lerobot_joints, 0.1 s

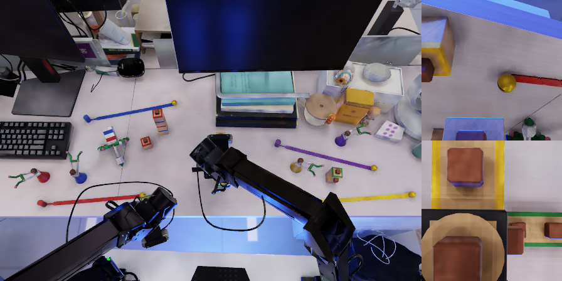R joints 48 116 90 -47 18 42, 332 4 77, 41 0 -91, 6 -100 3, 32. L joints -44 64 39 -48 -29 120, 211 217 89, 47 18 -86, -35 94 0, 31. Camera 13 3 945, 43 4 -90, 4 -100 -3
{"right_j1.pos": 48.5, "right_j2.pos": 115.6, "right_j3.pos": 90.5, "right_j4.pos": -47.4, "right_j5.pos": 18.3, "right_j6.pos": 42.5, "right_grip.pos": 36, "left_j1.pos": -43.6, "left_j2.pos": 63.8, "left_j3.pos": 38.7, "left_j4.pos": -48.1, "left_j5.pos": -29.5, "left_j6.pos": 120.0, "left_grip.pos": 35}

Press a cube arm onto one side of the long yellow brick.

{"right_j1.pos": 48.3, "right_j2.pos": 115.6, "right_j3.pos": 90.2, "right_j4.pos": -47.3, "right_j5.pos": 18.6, "right_j6.pos": 42.5, "right_grip.pos": 21, "left_j1.pos": -43.6, "left_j2.pos": 63.8, "left_j3.pos": 38.7, "left_j4.pos": -48.1, "left_j5.pos": -29.5, "left_j6.pos": 120.0, "left_grip.pos": 22}
